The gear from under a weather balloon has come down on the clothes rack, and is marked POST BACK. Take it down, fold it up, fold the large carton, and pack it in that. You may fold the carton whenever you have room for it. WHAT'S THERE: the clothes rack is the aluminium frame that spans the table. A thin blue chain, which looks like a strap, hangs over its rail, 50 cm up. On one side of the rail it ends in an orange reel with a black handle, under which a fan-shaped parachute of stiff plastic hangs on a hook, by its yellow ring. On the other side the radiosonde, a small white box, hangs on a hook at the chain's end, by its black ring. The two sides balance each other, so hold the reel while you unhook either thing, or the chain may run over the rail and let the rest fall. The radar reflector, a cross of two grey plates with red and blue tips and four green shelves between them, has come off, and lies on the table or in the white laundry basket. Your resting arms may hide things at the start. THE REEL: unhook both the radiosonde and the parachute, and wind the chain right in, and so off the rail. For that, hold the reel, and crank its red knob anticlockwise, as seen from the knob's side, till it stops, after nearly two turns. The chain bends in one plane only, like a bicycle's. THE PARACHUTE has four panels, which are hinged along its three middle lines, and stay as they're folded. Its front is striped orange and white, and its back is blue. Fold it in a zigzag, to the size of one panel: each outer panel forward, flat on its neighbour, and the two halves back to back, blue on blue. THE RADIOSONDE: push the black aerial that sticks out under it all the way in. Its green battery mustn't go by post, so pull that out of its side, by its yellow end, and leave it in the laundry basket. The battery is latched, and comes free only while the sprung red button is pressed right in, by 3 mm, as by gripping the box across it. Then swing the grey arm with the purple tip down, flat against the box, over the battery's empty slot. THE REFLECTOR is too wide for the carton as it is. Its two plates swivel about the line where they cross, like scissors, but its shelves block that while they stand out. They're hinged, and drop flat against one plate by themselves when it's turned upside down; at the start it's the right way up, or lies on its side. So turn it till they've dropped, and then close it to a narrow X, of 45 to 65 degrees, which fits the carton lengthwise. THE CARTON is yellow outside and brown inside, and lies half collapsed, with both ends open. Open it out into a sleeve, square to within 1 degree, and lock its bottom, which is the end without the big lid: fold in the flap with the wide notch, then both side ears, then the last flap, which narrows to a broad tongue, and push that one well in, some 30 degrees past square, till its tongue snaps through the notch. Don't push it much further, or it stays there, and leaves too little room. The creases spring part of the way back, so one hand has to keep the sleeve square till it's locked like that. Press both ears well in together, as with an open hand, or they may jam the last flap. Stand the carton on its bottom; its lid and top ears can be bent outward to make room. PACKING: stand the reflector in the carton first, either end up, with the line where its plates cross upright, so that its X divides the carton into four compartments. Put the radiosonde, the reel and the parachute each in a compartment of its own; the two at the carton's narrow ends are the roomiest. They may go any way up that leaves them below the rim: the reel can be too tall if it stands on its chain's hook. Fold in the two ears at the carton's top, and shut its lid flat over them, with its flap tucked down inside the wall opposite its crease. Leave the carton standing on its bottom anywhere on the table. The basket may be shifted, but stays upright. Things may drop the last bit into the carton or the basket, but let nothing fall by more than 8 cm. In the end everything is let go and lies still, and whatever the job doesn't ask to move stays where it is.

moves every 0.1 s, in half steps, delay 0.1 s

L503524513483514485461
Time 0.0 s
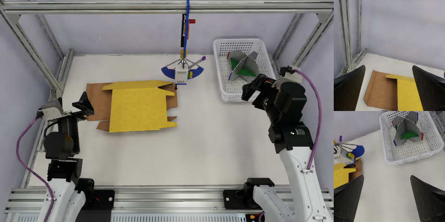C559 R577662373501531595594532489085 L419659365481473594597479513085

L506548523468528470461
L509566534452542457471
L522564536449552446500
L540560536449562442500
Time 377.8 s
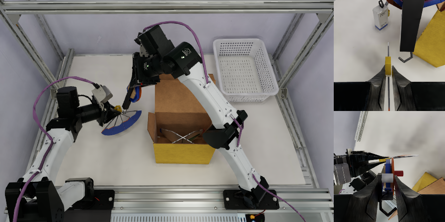C559 R471660374436570533576550540024 L456690368577537553557499418008

R505494496
R505494496
R505494496
R505494496
R505494496
R505494496
R505494496
R505494496
R505494496
R505494496
R504492497
R504492497
R501492498
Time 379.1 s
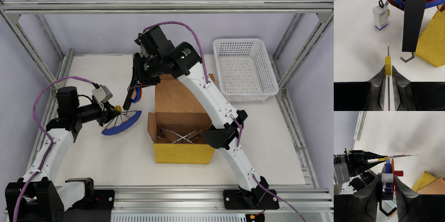C559 R472660373437571532577550540024 L456690368577537553557499418008

R501492498
R501488498
R504482497504500502490
R505474494504498505490
R508466488508498506490
R514454482512496508490
R519450476515494510490
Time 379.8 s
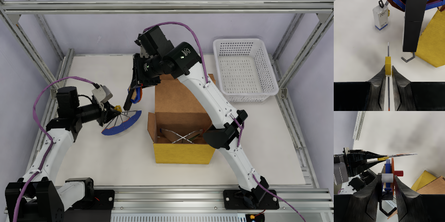C559 R472660373437571532577550540024 L456690368577537553557499418008

R522458471513494509490
R519498472508494502490
R519512472504494500490
R514504473506496505490
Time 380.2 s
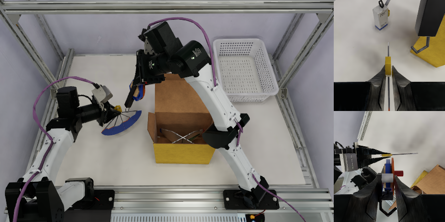C559 R475653370435568535575550544024 L456690368577537553557499418008

R508498480509496509490
R505494482510498512490
R504492484511498513490
R503492486511500514490
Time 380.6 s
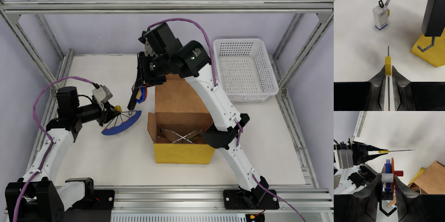C559 R476654369437570533576548544024 L456690368577537553557499418008

R502490488511500514490
R502490488511500514490
R503490490511502514490
R505490491511502514490
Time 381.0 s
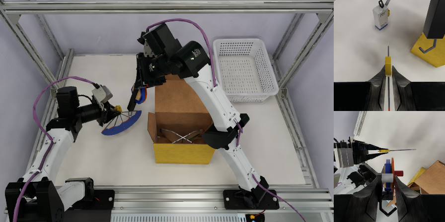C559 R476655369436570533575547545024 L456690368577537553557499418008

R505490494511502514490
R505490494511502514490
R505490494511502514490
R505490494511502514490
R505490494511502514490
R505490494511502514490
R505492494511502514490
R505492494511502514490
R505490494511502514490
R505492494511502514490
R505492494509502514490
R505492494509502514490
R505492494509502514490
R505492494509502514490
R505492494509502514490
R505492494509502514490
R505494494509502514490
R505496494509502514490
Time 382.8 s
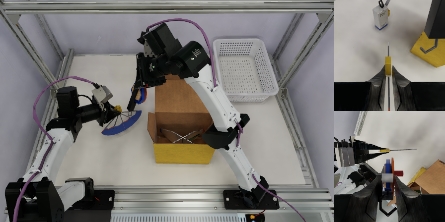C559 R476654368436570533575548546024 L456690368577537553557499418008

R505496496509502514490
R500488500503500504490
R497482501503498506490
R495474502505498507490
R491466504508496511490
R487464507509492514490
R481484510504490509490
R473514518500488504490
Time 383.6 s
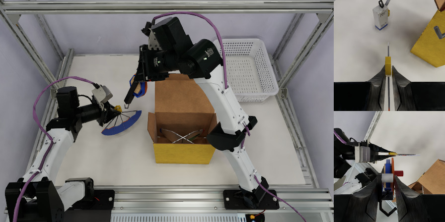C559 R477641367428558538569551551024 L456690368577537553557499418008

R470536523497486501490
R472548524496486498490
R476544519499484502490
R484526514507484508490
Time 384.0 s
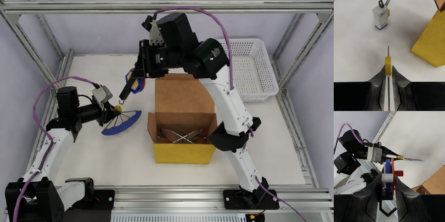C559 R476636366422552536562553557024 L456690368577537553557499418008

R493504505512484515490
R497498496518484523490
R502494492522486527490
R507494486525486531490
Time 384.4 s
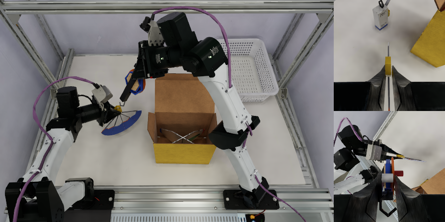C559 R476637366420552530558553562024 L456690368577537553557499418008

R515494481527488534490
R521496477530488538490
R525498473530492542490
R529498470531494545490
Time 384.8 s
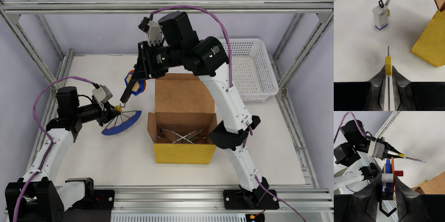C559 R476637364418551526553552567024 L456690368577537553557499418008

R530502468531496545490
R530506468528496546490
R529508470528498546490
R526510471526500545490
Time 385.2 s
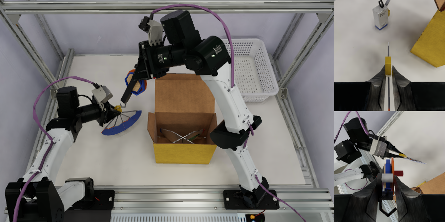C559 R476635364416549524550551570024 L456690368577537553557499418008

R526512471524502544490
R525512473524502544490
R525512473524504544490
R525512473524504544490
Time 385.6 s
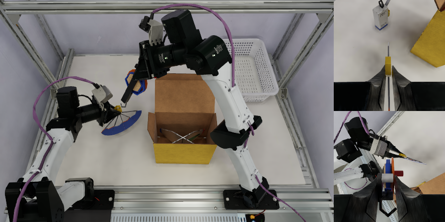C559 R477635364416549523549550571024 L456690368577537553557499418008

R525512470524504544490
R525512470524504544490
R524512472524504544490
R524512472524504544490
R524512472524504544490
R524512472524504544490
R524512472524504544490
R524512472524504544490
R524512472524504544490
R524512472524504544490
R524512472524504544490
R524512472524504544490
R524512472524504544490
R524512472524504544490
R525512470524504544490
R525512470524504544490
R524512472524504544490
R525512470524504544490
R525512470524504544490
R525512470524504544490
R499464502509500509490
R495438504517500515490
R498420504520500522490
R495430504519500519490
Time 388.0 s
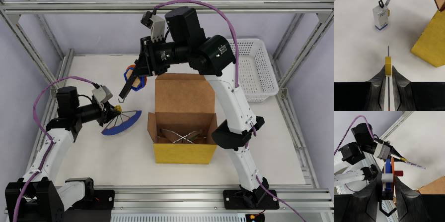C559 R477626363412540527545548575024 L456690368577537553557499418008

R500496500498500499490
R497566501478500477490
R501614498462500460490
R509632491454500454490
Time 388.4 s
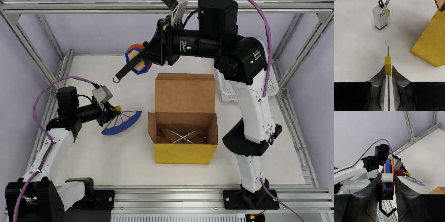C559 R484605357407519532537542583024 L456690368577537553557499418008

R523634478452500450490
R528628472453500451490
R519622481456500455490
R500624500460500459490
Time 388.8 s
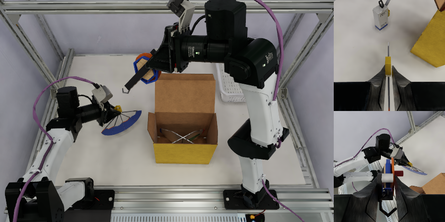C559 R490607351408526530539545580024 L456690368577537553557499418008

R480630521463500463490
R465638533465500464490
R464634535467500465490
R465618533474500473490
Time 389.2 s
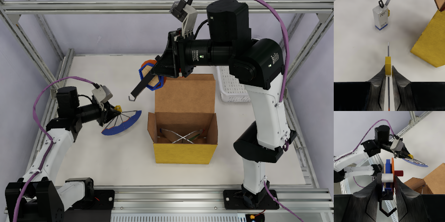C559 R492612349410535528542547577024 L456690368577537553557499418008

R467594533482500482490
R466606534482500482490
R467620533480500478490
R467626533478500477490
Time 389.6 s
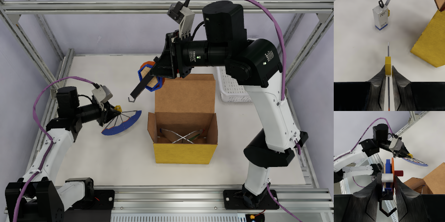C559 R491613350410534528542547578024 L456690368577537553557499418008

R468622531480500478490
R470624527480500478490
R473628526478500477490
R476632524478500477490
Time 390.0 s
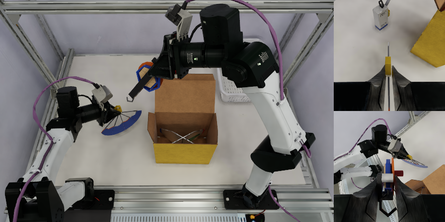C559 R489615351410533529542546578024 L456690368577537553557499418008

R477628522478500477490
R478626520476500476490
R478622520476500476490
R479624518475500474490
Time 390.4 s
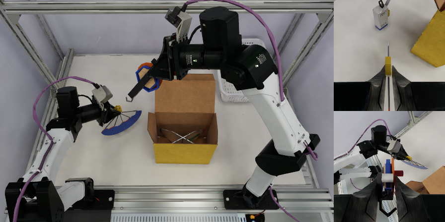C559 R489615352409531529541546579024 L456690368577537553557499418008

R481628519474500473490
R482630518474500473490
R482630518474500473490
R482630518474500473490
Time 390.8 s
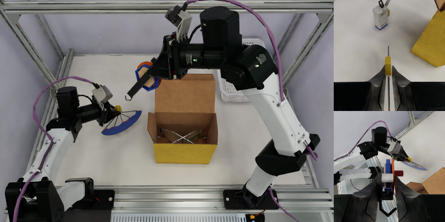C559 R489615352409530529541546579024 L456690368577537553557499418008

R482630518472500472490
R482630518472500472490
R482630518472500472490
R482630518472500472490
R482630518472500472490
R483628516474500473490
R484620514475500474490
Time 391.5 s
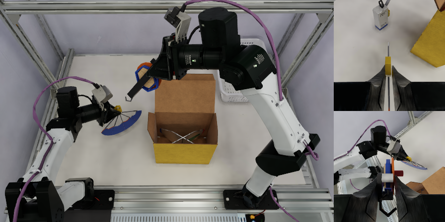C559 R488617352410532529541546578024 L456690368577537553557499418008

R487604511478500477490
R488588510481500481490
R490588511481500481490
R488588510481500481490
R488588510481500481490
R488588510481500481490
R489588508482500482490
R488588510482500482490
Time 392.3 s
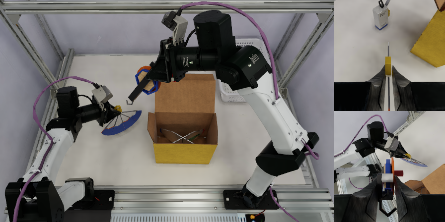C559 R488620353411535528543547577024 L456690368577537553557499418008

R491586509482500482490
R494574508484500483490
R494572508486500484490
R493572505486500484490
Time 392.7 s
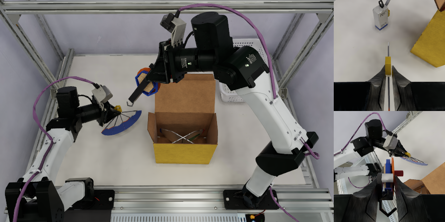C559 R488622353411536528543548577024 L456690368577537553557499418008

R493572505485500485490
R493572505485500485490
R494572508486500484490
R495570506486500484490
R495570506486500484490
R495570506485500485490
R495570506485500485490
R493570505485500485490
R493570505486500484490
R494570503486500484490
R496566503493492487490
R506560497514476494490
R514556487536458501490
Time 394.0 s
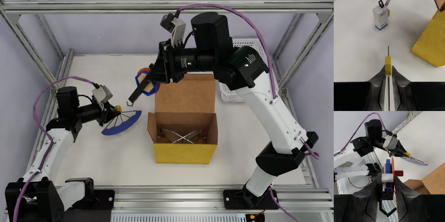C559 R487623354411536527542547578024 L456690368577537553557499418008

R516552481541456503490
R507540483532464503490
R494538490518476500490
R486554497505484496490
